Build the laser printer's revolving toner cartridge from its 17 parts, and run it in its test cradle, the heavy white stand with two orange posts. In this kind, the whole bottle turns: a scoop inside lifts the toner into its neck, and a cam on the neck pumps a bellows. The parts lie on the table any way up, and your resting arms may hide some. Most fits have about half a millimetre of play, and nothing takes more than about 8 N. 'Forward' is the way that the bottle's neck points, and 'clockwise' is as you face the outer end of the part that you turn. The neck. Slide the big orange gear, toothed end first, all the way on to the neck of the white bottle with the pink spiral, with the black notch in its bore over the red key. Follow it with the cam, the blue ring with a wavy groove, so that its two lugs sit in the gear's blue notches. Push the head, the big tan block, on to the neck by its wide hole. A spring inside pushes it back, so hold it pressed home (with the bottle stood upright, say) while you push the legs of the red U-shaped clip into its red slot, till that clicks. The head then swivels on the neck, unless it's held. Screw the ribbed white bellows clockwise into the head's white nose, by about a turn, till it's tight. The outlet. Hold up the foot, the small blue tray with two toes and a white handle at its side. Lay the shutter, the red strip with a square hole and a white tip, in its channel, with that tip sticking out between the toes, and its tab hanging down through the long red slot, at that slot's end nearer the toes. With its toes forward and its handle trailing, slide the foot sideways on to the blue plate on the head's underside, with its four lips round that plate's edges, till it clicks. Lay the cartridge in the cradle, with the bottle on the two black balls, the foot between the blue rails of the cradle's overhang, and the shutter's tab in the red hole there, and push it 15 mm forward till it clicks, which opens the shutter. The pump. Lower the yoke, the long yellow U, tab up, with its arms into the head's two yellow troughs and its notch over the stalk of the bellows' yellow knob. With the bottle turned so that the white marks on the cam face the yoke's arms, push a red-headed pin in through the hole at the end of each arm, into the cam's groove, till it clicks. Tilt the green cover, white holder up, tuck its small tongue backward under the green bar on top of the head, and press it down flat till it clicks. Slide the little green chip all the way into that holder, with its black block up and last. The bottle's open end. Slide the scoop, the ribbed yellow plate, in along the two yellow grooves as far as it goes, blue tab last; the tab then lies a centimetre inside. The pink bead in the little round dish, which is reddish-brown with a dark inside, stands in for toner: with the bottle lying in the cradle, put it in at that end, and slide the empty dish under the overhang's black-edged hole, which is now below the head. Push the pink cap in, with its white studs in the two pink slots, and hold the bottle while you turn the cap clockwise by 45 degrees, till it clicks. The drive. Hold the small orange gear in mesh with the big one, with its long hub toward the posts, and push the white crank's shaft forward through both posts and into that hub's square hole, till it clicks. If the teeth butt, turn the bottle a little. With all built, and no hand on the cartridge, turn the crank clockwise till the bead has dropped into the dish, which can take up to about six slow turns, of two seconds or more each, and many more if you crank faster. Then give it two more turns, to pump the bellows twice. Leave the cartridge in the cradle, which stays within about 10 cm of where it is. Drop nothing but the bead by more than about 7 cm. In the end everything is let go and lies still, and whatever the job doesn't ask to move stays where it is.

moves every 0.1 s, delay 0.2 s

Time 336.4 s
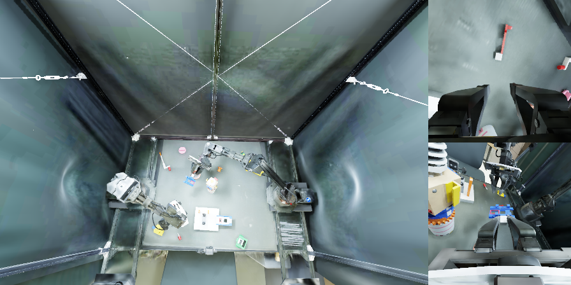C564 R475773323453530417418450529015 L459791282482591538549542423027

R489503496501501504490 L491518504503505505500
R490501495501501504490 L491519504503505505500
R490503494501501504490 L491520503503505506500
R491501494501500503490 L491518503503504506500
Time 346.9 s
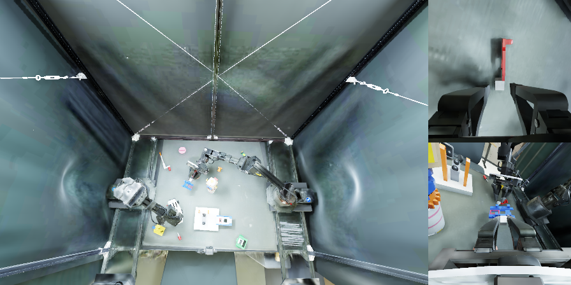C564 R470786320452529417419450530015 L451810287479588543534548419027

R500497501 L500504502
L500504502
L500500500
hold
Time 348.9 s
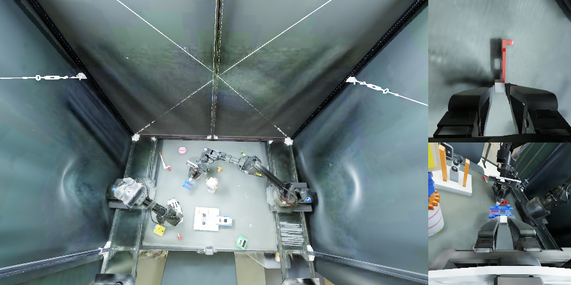C564 R470785320451529418419449530015 L450810288478587544533549419013

L504466497
L505477496
L505488495
L505495496
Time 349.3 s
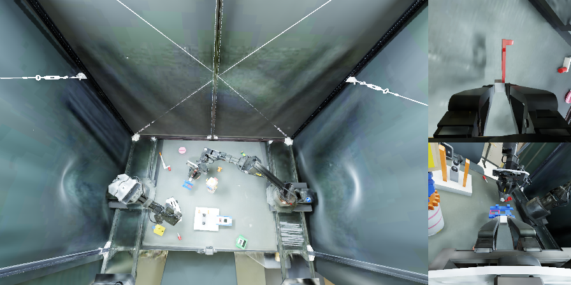C564 R470785320451529418419449530015 L449801289477587545534550420013

L505497495
L506497495498502498490
L506497495498502498490
L506497495
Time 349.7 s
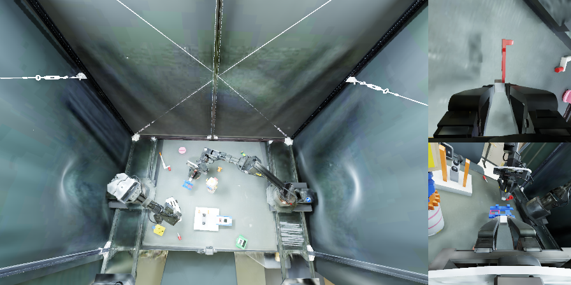C564 R470785320452529418419449530015 L449800289477587545534550420013

L505497495
L505497496
L505497496
L505497495
L505498496
L505497495
L505498496
L505497496
L505498496
L505498496
L505498496
L505498496
L505498496
L504497496
L503498497
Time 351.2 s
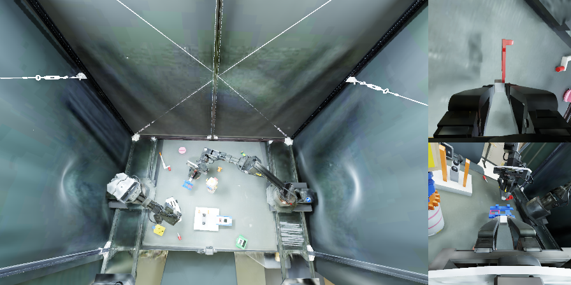C564 R470785320452529418419449530015 L449800288478587544533549420013

L502499498
L502499498
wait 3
R504499503 L508489491498497495490
R509499505 L515479483496494490490
R510498507500501500490 L516477481495493489490
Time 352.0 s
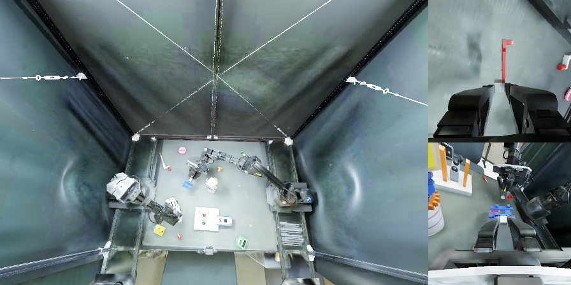C564 R470785320452529417419449530015 L451799288480588543534548419013

R512496509 L518475481493492487490
R514496513500503499490 L520472482491491485490
R510497513 L515480487493493489490
R511497512499503498490 L516480490492493489490
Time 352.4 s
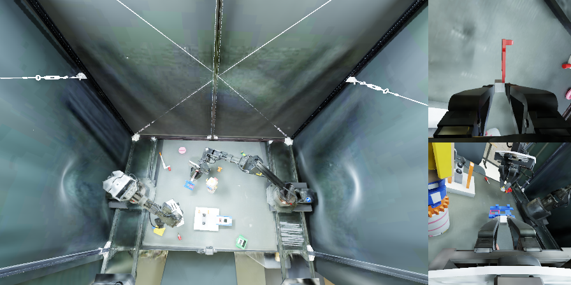C564 R474784320452529417419449529015 L457791282489593536546537419013

R513497513499503498490 L519478490491491487490
R515496514499504497490 L524474492488489483490
R515494517498505497490 L525473495487488482490
R514494517498506497490 L526473500487488482490
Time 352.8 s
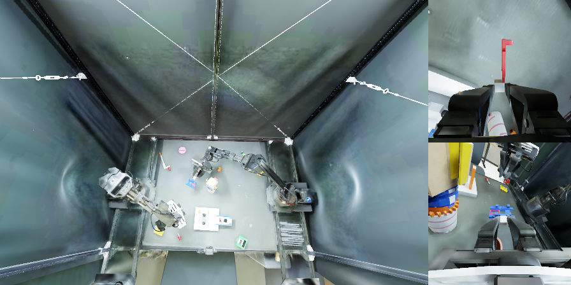C564 R477783322450530418419451532015 L462783277501597526557521420013

R513495518497508496490 L525474501487489483490
R511495517496508495490 L526474504487489482490
R510496517496509495490 L526474506487489482490
R508495517496509495490 L525474509487489482490
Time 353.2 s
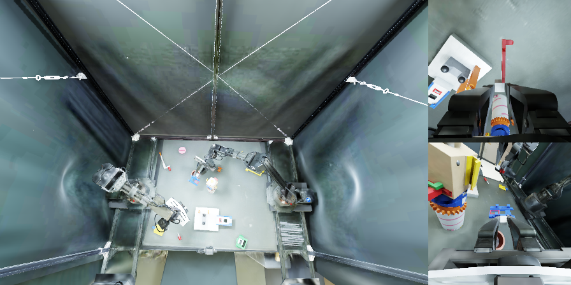C564 R481780327446530421419455538015 L471774277519597512568496426013

R507496517495509494490 L524475512488488483490
R506495517495508495490 L522477516489488483490
R506496517495508495490 L521479518489489483490
R505497517495509495490 L520478521489489482490
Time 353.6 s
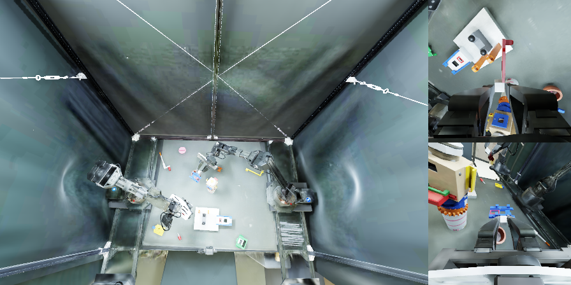C564 R484778332441529425421461547015 L480763280539592501572470437013

R504497517496509495490 L519478522489489482490
R504497517495509495490 L518478524490489482490
R504496516495508495490 L517478526490489482490
R503496517495508495490 L516478529490489482490
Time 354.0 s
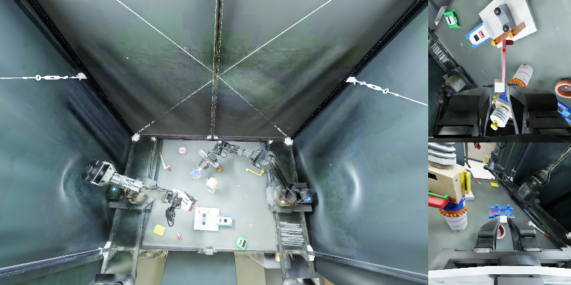C564 R484776336436529429424468556015 L487754287559580496568447450013

R503496518495509495490 L514478530491488481490
R503495517495509495490 L512478532491488481490
R503495517495509495490 L510479533492489481490
R503498513496506497490 L507488524495493488490
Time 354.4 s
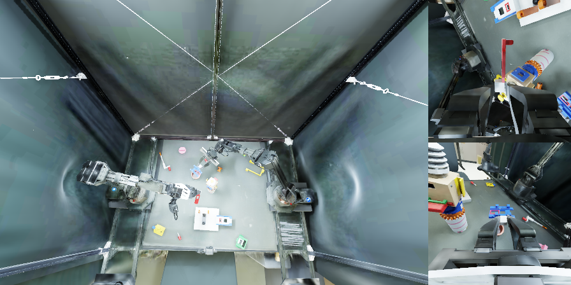C564 R485774341431529433427475564015 L492744296577564497559428463013

R503498513496506497490 L505489525495492488490
R503497514495507497490 L505487528495491485490
R502498512496505498490 L504490524495493488490
R503497513496506497490 L502490526496493488490
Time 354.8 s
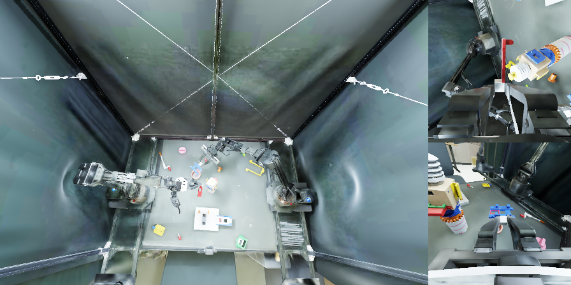C564 R485772344428529437431481570015 L494737305587548502547416472013

R503495515496507497490 L500489531496492486490
R503497513496506497490 L500492526496493488490
R504497514496506497490 L498494528497492488490
R504496515495506497490 L496493531497492486490
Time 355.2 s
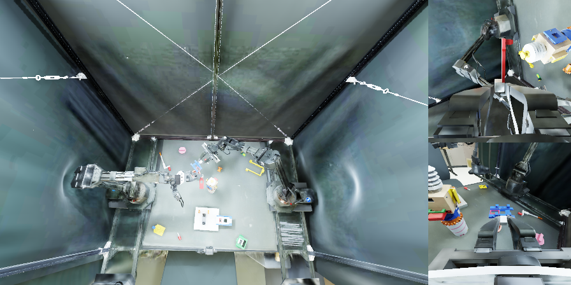C564 R485770347425528440435486575015 L494731315594533508534408478013

R504496513496505498490 L497495528498493488490
R504495514496506498490 L495498528497493489490
R503498511497504498490 L496501519496493492490
R504497512497505498490 L494501527495490489490
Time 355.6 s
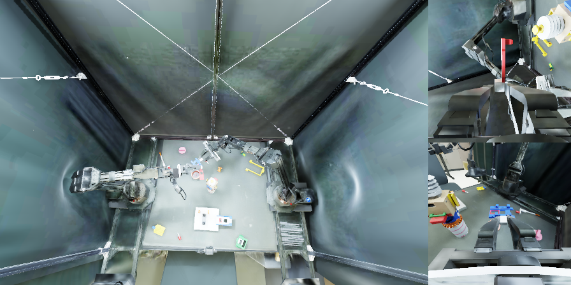C564 R486767351422527443439490579015 L492727325597519514522404480013

R504497511497504498490 L494502526494491490490
R505494512496505498490 L491506535494490489490
R505494514496505498490 L489511539495489489490
R505495513496505498490 L489513537496490490490
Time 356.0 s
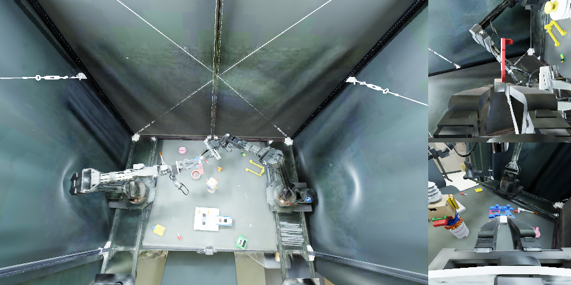C564 R487765353421527445442494581015 L490725332597507522511402483013

R506494512497505498490 L489518535496491492490
R507494512497505498490 L489524535495491493490
R507494511497504498490 L489525532495492495490
R508494511497504498490 L490530530494493496490
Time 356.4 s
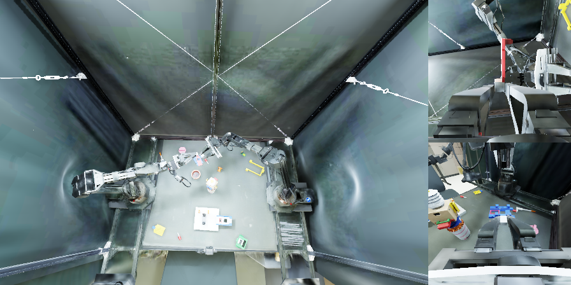C564 R488762356419527448445498584015 L486727345595496532501401485013

R508495510497503499490 L491532527493493497490
R508495509498502499490 L492533525493494499490
R507498508 L494523517494496499490
R507499507 L495522513494497500490
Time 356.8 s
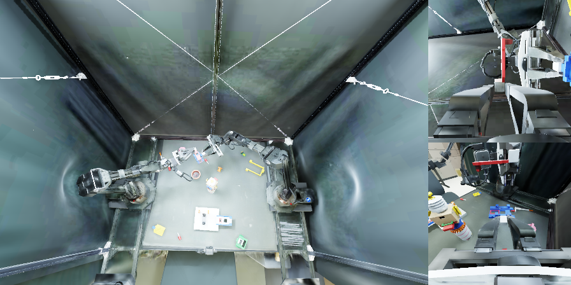C564 R490759358418526450448500585015 L483735354591493540498401489013

R506500506 L497522510494497500490
R506500505499502499490 L497523510494497500490
R506501505 L496521510495497500490
R505501506 L496518509495498500490
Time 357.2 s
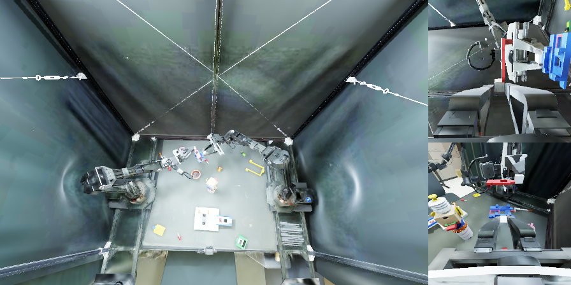C564 R491757358417526450448501586015 L482741358590495543498400492013

R504502506 L496517508495498500490
R504502506 L496516507495498500490
R504502506 L496515507495498500490
R504502506 L496516507495498500490
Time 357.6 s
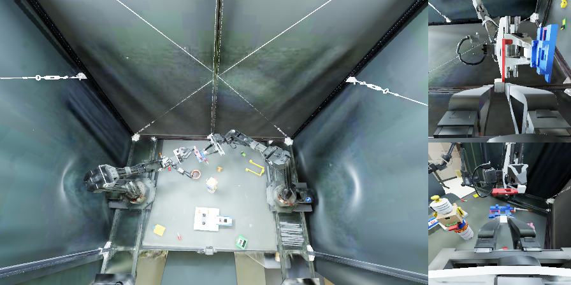C564 R492756358417526451449501586015 L481744360589496545498400494013

R504503506 L497514505496498500490
R503503505 L498511503497499500490
R503504504 L498509502497499500490
R503504505 L497508502497499500490
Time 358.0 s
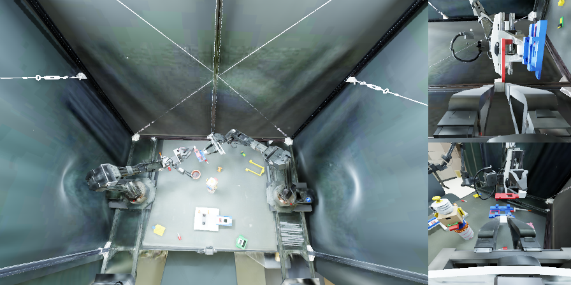C564 R492755359417526451449501586015 L481747362589497546499400496013

R502504505 L497508502497499500490
R502505505 L497508502497499500490
R502505505 L498507502497499500490
R502505505 L498507502497499500490
R502505505 L498506502
R502505505 L498506502
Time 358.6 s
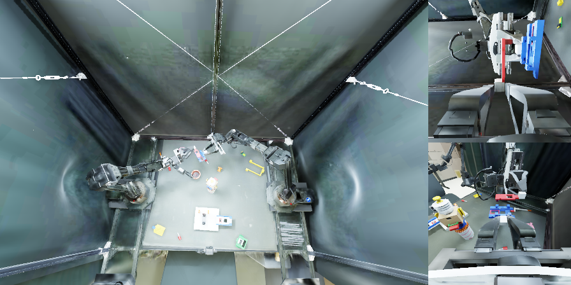C564 R493755359417526451449501586015 L481747362589497546499400496013

R502505505 L498506502
R502505505 L498506502
R502505504 L498506502
R501505503 L499503502
R501504501
R500504500
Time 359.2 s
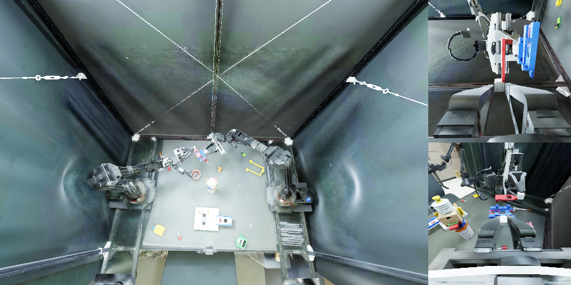C564 R493755360417526451450501586015 L481748362588498547499400498013

R500504501
R500504501
R500504501
R500504501
R500504500
R500504501
R500503501
R500503501
R500503501
R500502500
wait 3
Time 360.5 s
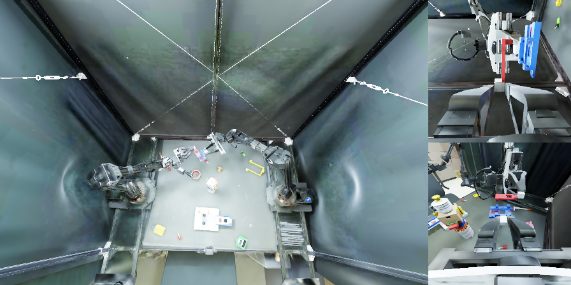C564 R493756360417526451450502586015 L481749362588499547499400499013

L505502503501501500490
L509504506
L511503507501502500490
L510498505
L508498504
L506500503
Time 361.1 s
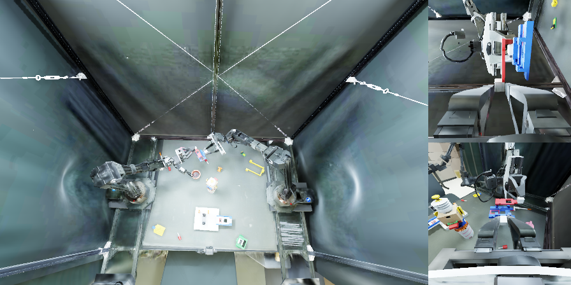C564 R493756360417526451450502586015 L482752364589500546501400499013

L505500503
L504500502
L503501502
L503500502
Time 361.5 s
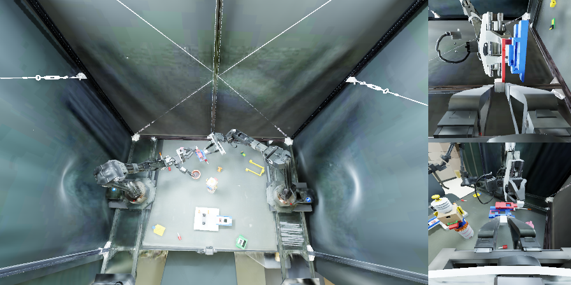C564 R493756360417526451450502586015 L484754364589500545501400500013

L502499502
L501497502
L501496501
L501497501
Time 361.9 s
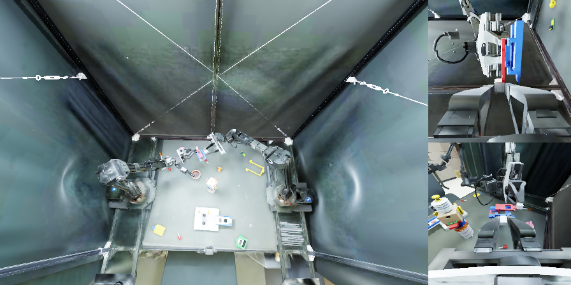C564 R493756360417526451450502586015 L484755364589500545500400500013

L502497501
L502497501
L502496501
L501496501
L501496501
L501496501
L501496501
L501496501
L501496501
L502496500
L502497501
L502497500
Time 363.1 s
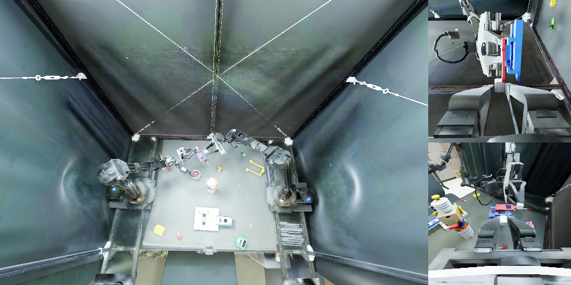C564 R493756360417526451450502587015 L484755364589499545500400499013

L501497500
L501497500
L502497500
L501497500
L502497500
L502497500
L502497500
L502497500
L502497500
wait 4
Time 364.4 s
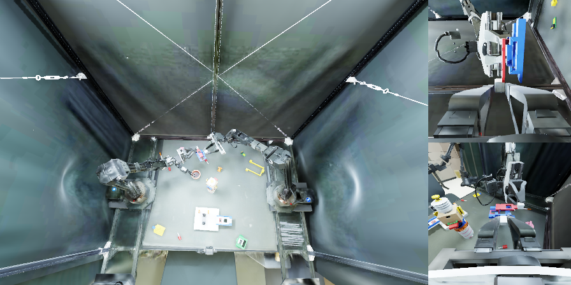C564 R493756360417526451450502587015 L484754365589499545500400498013

L501501499
L501502500
L501504499
L502507499
L501506499
L501505498
L501503498
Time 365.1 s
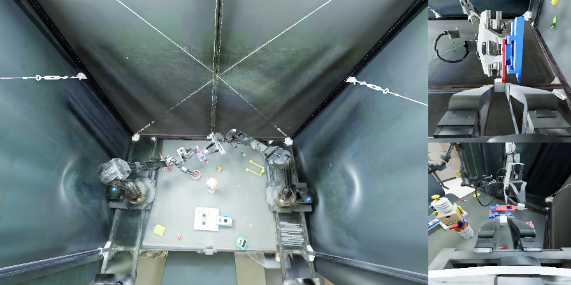C564 R493756360417526451450502587015 L484755365589498546499400498013

L501504498
L501504498
L501503498
L500502498
L500502498
L500502498
L500502498
L500502498
L500502498
L501502498
L500502499
L500502499
L500503499
L500503500
L500503500
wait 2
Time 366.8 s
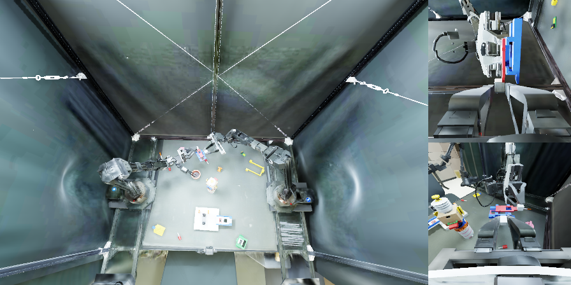C564 R493756360417526451450502587015 L485756365589498545499400498013

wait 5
L499502499
L499503498
L499505498
L499508499
L499506499
L499503500
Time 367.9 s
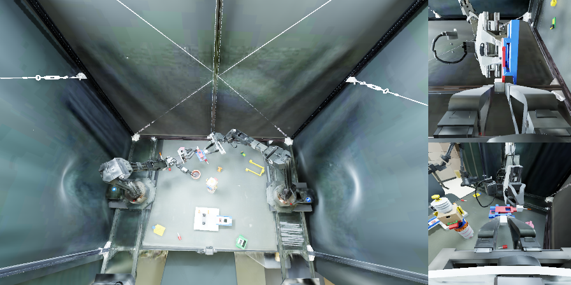C564 R493756360417526451450502587015 L485756365589498545499400498013

L498502500
L498502500
L498502500
L498502500
L499502500
L498502500
L498502500
L498502500
hold
hold
L499502500
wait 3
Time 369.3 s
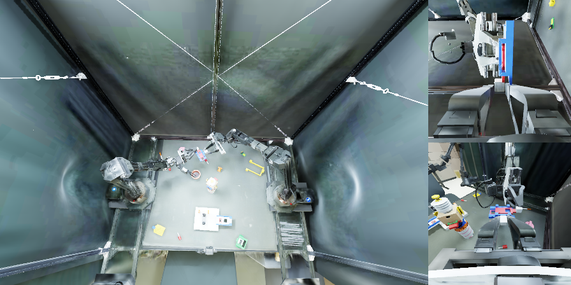C564 R493756360417526451450502587015 L485758365589498545499400498013

hold
L499501501
L498502501
L499503501
L499505500
L499504501
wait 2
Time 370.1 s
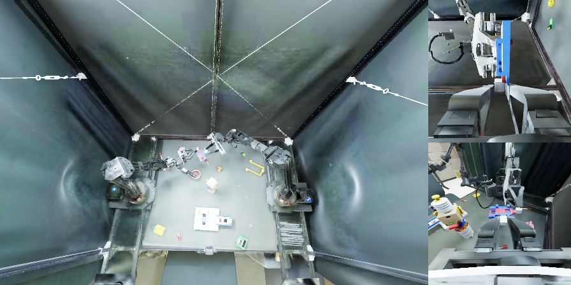C564 R493756360417526451450502587015 L485758365589498545499400498013

hold
L499501501
L498501502
L498501502
L499501502
L498501502
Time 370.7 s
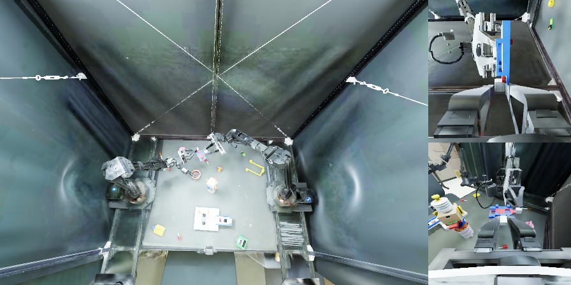C564 R493756360417526451450502587015 L485758365589498545499400498013

L499501502
L499501502
L499501502
L499501502
L499501502
L499501502
L499501501
L499501501
L499501501
L499501501
L499501501
L499501501
L499501501
L499501501
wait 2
L499501501500500500519
L499501501500500500519
L500500500500500500514
L501498499
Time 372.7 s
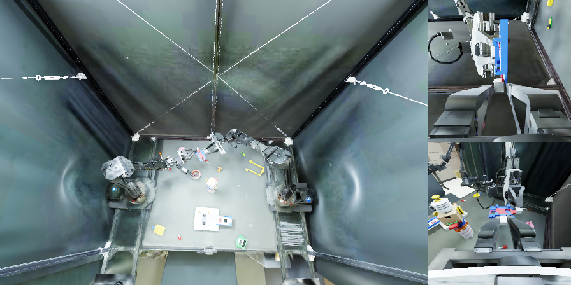C564 R493756360417526451450502587015 L484759365589499545500400498023

L502497499
L502496499
L502496499
L502496498
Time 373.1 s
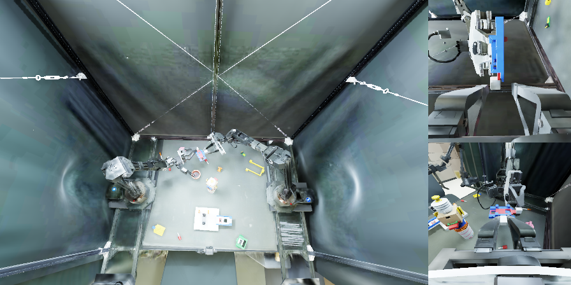C564 R493756360417526451450502587015 L484760365589500545500400498031

L502496499
L502496499
L502496499
L502496499
L502496499
L502496499
L502496499
L501497499
L501497499
L501497499
L502497499
L501498499
L501498499
L501497499
L501497499
L501498499
L501498499
L501498499
L501498499
L501498499
L501498499
L501498499
L501498499
L501498500
L489498493
L477498487
L471489486504497501500
